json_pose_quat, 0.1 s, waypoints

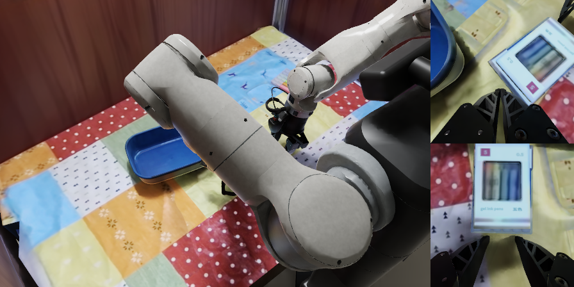R 335 -127 22, 3 24 -97, 99 -14 0, 44. L 355 48 23, 26 -31 -92, -75 -66 1, 0. Camera -119 460 933, 50 -38 -78, -60 -80 0
{"right": {"position": [0.335, -0.127, 0.022], "rotation": [0.081, -0.751, -0.649, -0.092], "gripper": 0.044}, "left": {"position": [0.355, 0.048, 0.023], "rotation": [0.089, 0.892, -0.403, 0.185], "gripper": 0.000}}

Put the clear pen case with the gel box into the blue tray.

{"right": {"position": [0.337, -0.113, 0.020]}, "left": {"position": [0.354, 0.034, 0.020], "rotation": [0.087, 0.891, -0.405, 0.186]}}
